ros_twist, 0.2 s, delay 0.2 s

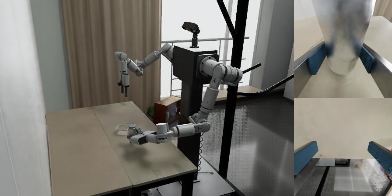R 409 -413 185, 2 1 -100, 4 -100 -1, 94. L 506 121 69, 32 -90 -31, -94 -34 0, 50. Camera 946 1615 908, -32 -88 -34, -94 34 0

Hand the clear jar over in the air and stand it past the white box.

right_twist: {linear: {x: 0.000, y: 0.000, z: 0.000}, angular: {x: 0.00, y: 0.00, z: 0.00}}
right_gripper: {position: 0.094}
left_twist: {linear: {x: 0.017, y: -0.053, z: 0.060}, angular: {x: 0.02, y: 0.00, z: -0.10}}
left_gripper: {position: 0.008}
